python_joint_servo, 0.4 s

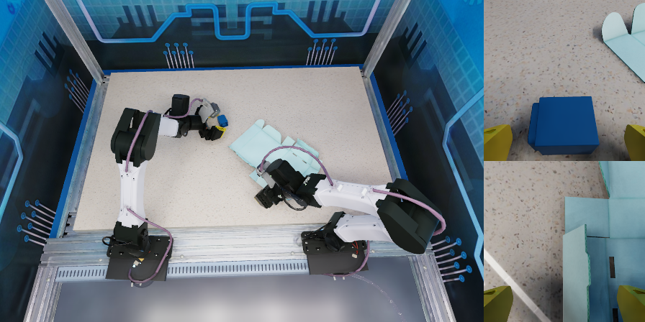R joints 48 67 23 -12 3 4, 179 -106 41, 39 39 -83, 71 -71 0, 74. L joints -11 133 74 18 47 31, 472 59 21, 32 -84 -45, -93 -36 1, 79. Camera -197 -8 958, 47 -1 -88, -3 -100 0
right.servo_j([0.836, 1.175, 0.403, -0.211, 0.052, 0.070])
right.gripper.move(0.074)
left.servo_j([-0.187, 2.317, 1.292, 0.315, 0.820, 0.547])
left.gripper.move(0.079)

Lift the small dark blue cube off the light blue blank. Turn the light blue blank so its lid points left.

right.gripper.move(0.073)
left.servo_j([-0.186, 2.328, 1.288, 0.345, 0.802, 0.524])
left.gripper.move(0.078)
